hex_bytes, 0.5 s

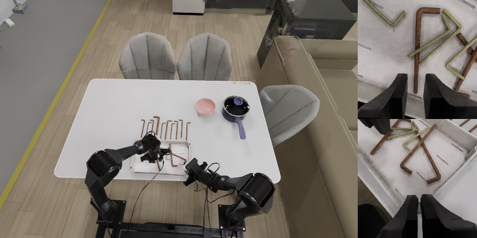R 51 992 341, -48 72 50, 72 0 70, 2. L -119 996 398, 1 100 3, 95 -2 32, 19. Camera 1045, 0 83 56, 100 0 0

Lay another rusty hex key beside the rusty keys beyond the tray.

800800800800800800F7F7F880986880180380BC0A
